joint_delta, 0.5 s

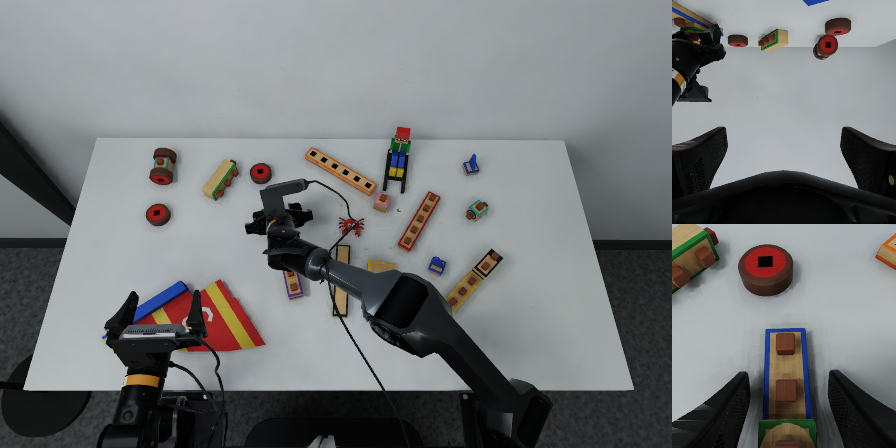R joints 55 144 -113 -53 38 76, 432 141 22, 69 18 -70, 25 -97 0, 54. L joints 2 -3 -1 -3 19 1, 182 297 180, 97 3 -22, -3 100 0, 100. Camera -4 14 884, 42 -1 -91, 1 -100 1

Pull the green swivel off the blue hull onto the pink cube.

R500505493507504491462
